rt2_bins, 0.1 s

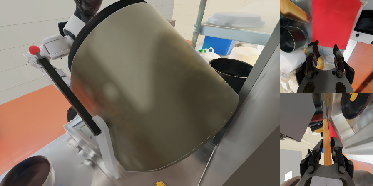R 241 -174 257, 85 45 -27, -31 1 -95, 22. L 310 327 379, 28 -37 -88, -95 -24 -20, 45. Camera 919 -544 846, -52 60 -60, 76 65 0

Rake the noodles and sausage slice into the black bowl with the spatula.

0 140 127 131 128 123 125 255 128 128 128 128 128 128 158
